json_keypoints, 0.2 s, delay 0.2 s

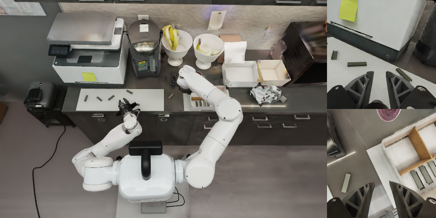R 548 -229 90, 25 -12 -96, -44 -90 0, 21. L 513 189 57, 89 36 -29, 43 -88 21, 20. Camera -158 -44 1167, 48 -3 -88, -3 -100 2
{"right": {"points": [518.8, -214.7, 205.6, 557.4, -210.8, 90.1, 539.1, -248.0, 90.2]}, "left": {"points": [406.4, 145.4, 91.5, 521.2, 171.5, 60.8, 504.0, 206.6, 52.5]}}

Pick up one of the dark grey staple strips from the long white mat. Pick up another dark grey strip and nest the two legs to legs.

{"right": {"points": [526.9, -185.7, 197.7, 565.3, -185.4, 82.2, 543.3, -220.2, 82.1]}, "left": {"points": [424.6, 178.3, 105.4, 530.8, 219.6, 62.7, 507.9, 252.0, 55.9]}}
